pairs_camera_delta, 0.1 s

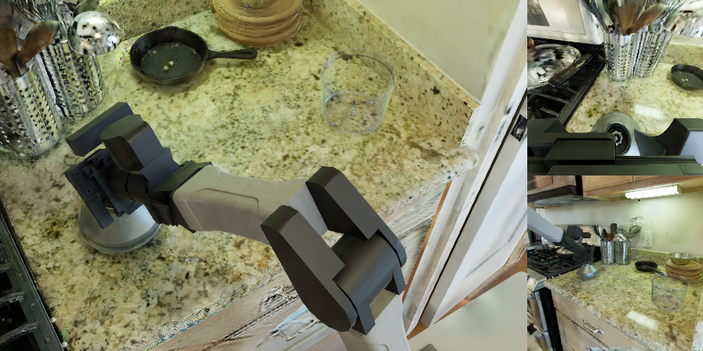R -233 28 945, -65 -12 75, 66 -59 47, 71. Camera 850, 0 -61 -79

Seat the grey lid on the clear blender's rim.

position x=+1 y=+2 z=+1 rotation rx=-0.4 ry=+0.3 rz=-0.2 grip=+2
